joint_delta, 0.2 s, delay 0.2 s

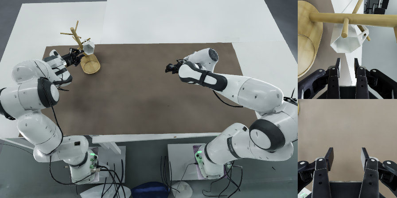R joints 37 -21 -13 -146 31 154 0, 470 -167 206, 32 49 -81, 9 -87 -49, 50. L joints 2 9 4 -125 -106 135 36, 681 437 159, 76 -53 -36, 35 -13 93, 30. Camera -183 -6 1118, 45 -2 -89, -3 -100 0

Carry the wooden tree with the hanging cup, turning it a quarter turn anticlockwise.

R500500500500500500500499 L499433514527750519443522
